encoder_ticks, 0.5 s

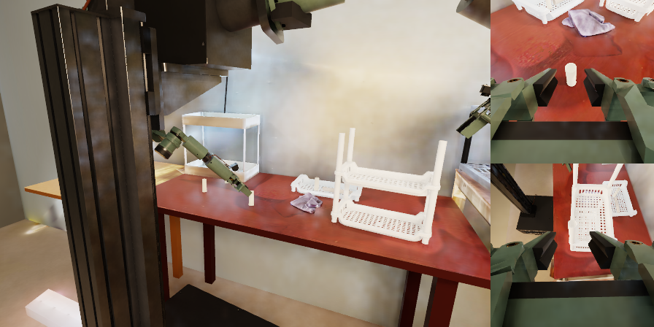R joints 101 -38 -52 -73 88 129 -90, 342 -587 335, -5 60 -80, 100 7 -1, 46. L joints 68 79 -2 -102 25 62 -74, 309 49 63, 54 -50 -68, -68 -73 -1, 38. Camera -568 -495 429, 82 51 -24, 53 -85 1
3192,1612,1461,1214,3048,3512,1029,46,2821,2946,2020,885,2334,2756,1205,38

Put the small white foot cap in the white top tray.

3188,1610,1462,1212,3045,3509,1027,46,2799,2970,2015,956,2319,2710,1187,0
